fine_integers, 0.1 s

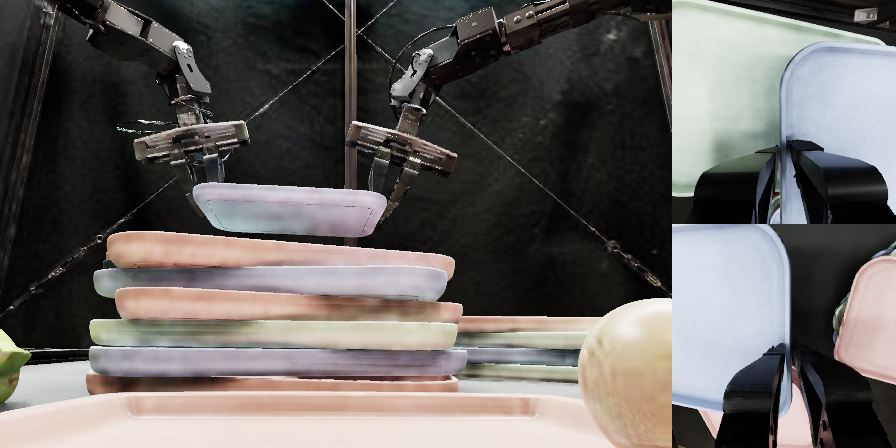R 258 -38 201, 13 32 -94, 5 -95 -31, 4. L 261 195 207, 15 -25 -96, 7 -96 27, 5. Camera -310 15 36, 97 1 26, 0 -100 1
25789,-3849,20106,-28107,-416,-2022,443,26126,19463,20700,28680,1281,2027,470

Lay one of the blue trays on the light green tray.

26346,1789,19674,-28116,495,-2563,0,27643,25081,19641,28496,557,1883,0
